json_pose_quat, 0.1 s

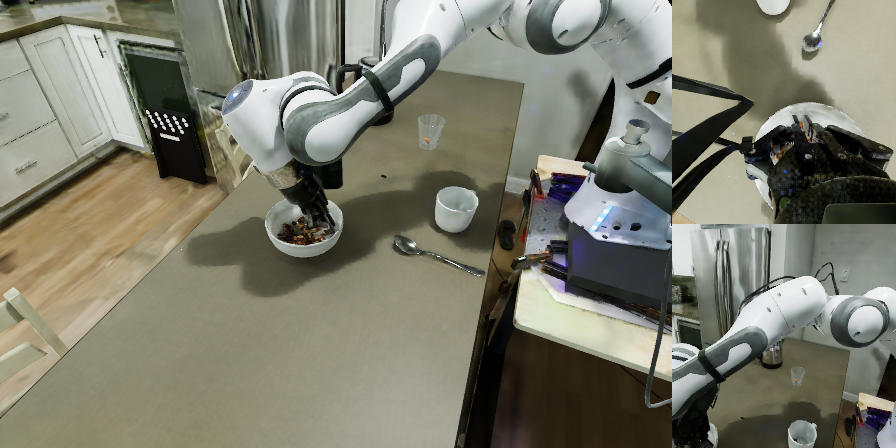R 543 341 43, -33 -28 -90, -42 90 -13, 15. Camera 264 915 620, 31 -68 -67, -91 -41 0
{"arm": {"position": [0.543, 0.341, 0.043], "rotation": [0.193, 0.196, -0.955, 0.109], "gripper": 0.015}}

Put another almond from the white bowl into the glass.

{"arm": {"position": [0.545, 0.344, 0.038], "rotation": [0.206, 0.196, -0.952, 0.117], "gripper": 0.016}}
